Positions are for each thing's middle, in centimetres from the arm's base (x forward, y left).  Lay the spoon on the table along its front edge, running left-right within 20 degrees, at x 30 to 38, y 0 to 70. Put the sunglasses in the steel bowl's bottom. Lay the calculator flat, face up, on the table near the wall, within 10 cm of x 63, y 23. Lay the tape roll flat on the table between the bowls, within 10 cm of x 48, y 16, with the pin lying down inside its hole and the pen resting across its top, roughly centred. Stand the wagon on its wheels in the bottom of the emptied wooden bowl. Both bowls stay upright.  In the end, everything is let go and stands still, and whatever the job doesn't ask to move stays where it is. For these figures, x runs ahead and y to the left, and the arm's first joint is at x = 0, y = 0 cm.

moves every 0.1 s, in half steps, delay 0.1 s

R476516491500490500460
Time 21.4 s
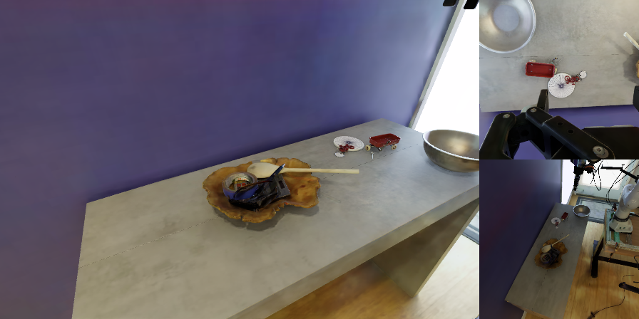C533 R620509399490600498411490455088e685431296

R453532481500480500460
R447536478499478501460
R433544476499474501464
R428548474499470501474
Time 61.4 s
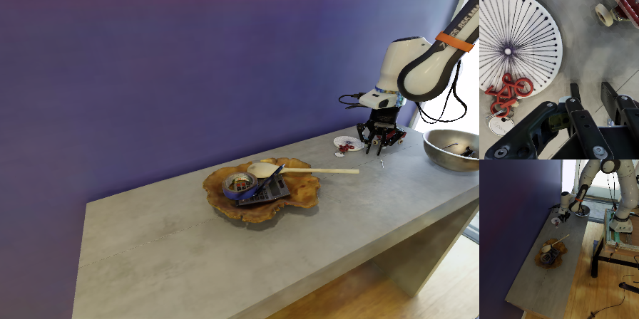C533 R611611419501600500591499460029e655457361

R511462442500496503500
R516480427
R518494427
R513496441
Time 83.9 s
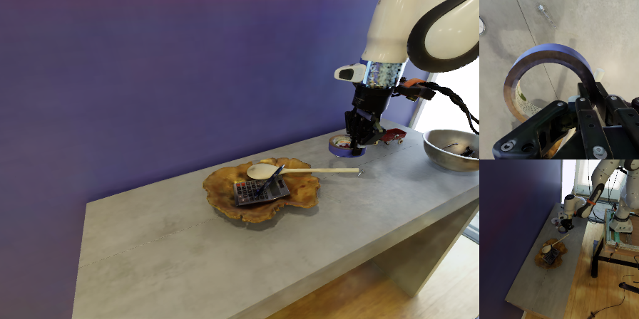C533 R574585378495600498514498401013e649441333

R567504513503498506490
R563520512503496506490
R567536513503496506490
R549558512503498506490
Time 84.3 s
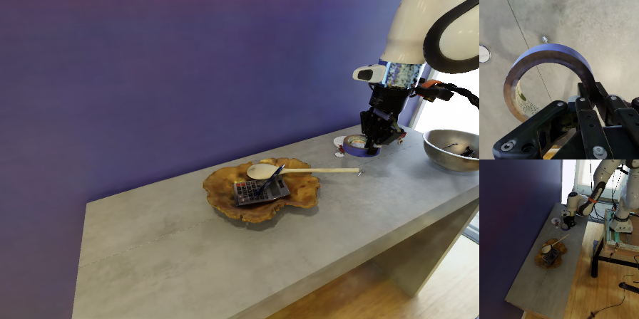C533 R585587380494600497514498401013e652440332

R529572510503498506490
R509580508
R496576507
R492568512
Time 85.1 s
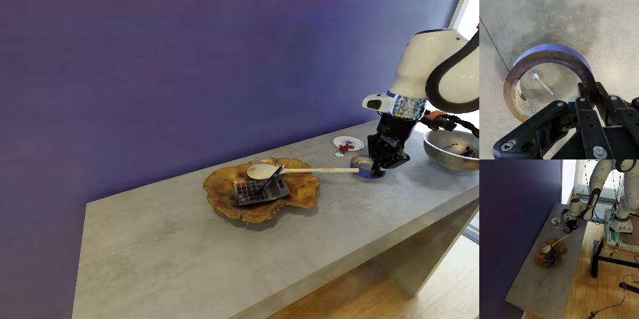C533 R592604379492600497513498401013e647446342

R484522520504496501490
R485520519504496501490
R485520519504496501490
R487522517504494501490
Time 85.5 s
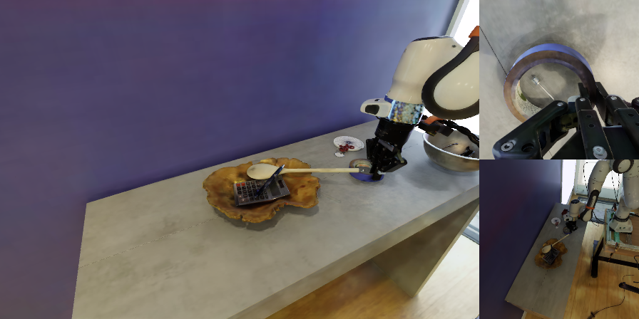C533 R592607379492600497513498401013e645448344

R487520517504494501490
R487516517504494501490
R487510517504496501490
R487506517504496501490
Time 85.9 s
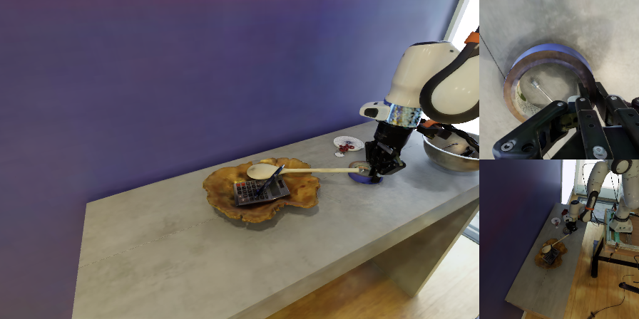C533 R592609379492600497513498401013e644450345

R487506517504496501490
R487506517504496501490
R488506513504496501490
R492504509503496500523
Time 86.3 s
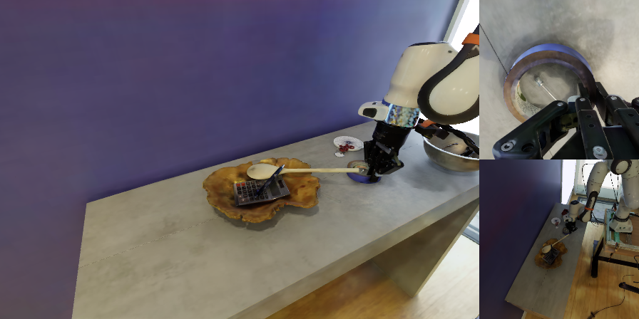C533 R591610381492600498514499401013e644450346

R496504504501498499523
R499502501501498499523
R500500500500500500514
R501498499500500500505
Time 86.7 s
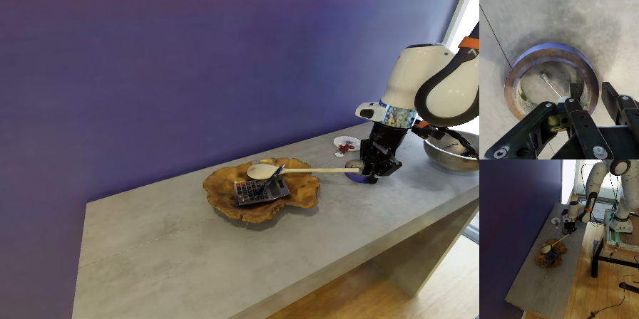C533 R590610382492600499515500401034e642451346

hold
R501496499
R501496499
R501496499
R501496499
R501496499
R501496499
R501496499
R501496499
R501496499
R501464499
R503432497
R503392494
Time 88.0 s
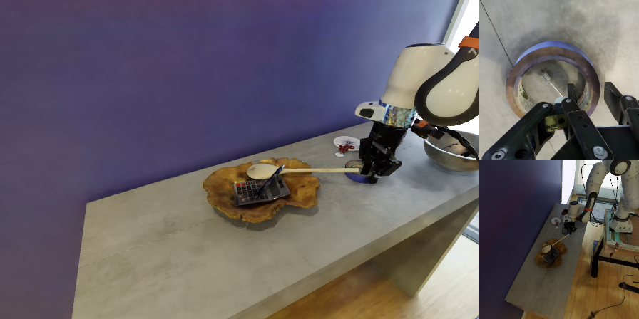C533 R589609383491600499516501401036e643450345

R505364488
R478364480498492493500
R451374474500484492500
R428416466500478489500
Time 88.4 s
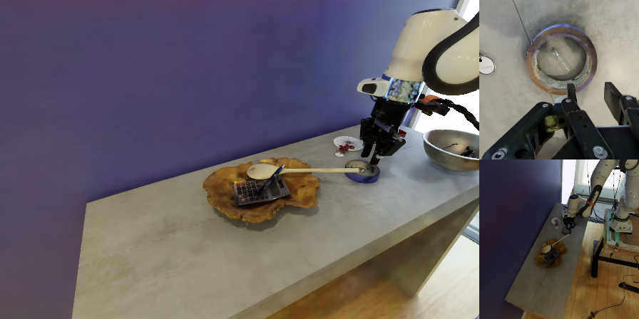C533 R586593384491600501518502402036e650442337

R411454467501476487500
R406486472501476487500
R400504478499476486500
R398512484499476486500
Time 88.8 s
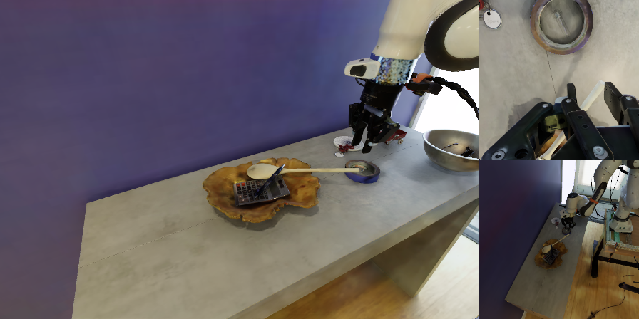C533 R575582379494600503531505405036e651440331

R396516485499476486500
R392516487499476486500
R390516486499474486500
R392516487499476486500
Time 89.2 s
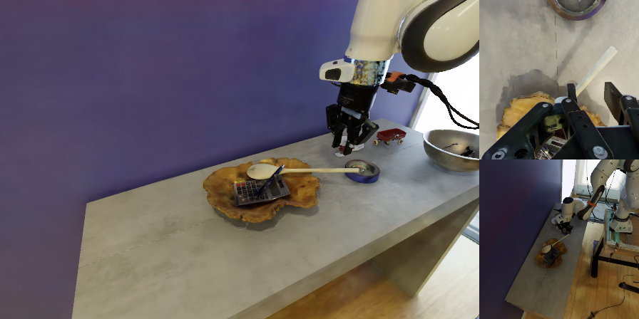C533 R561582377498600505544505410036e644444333

R390516486499474486500
R390518486501474484500
R392518484502474486500
R392518484502472486500
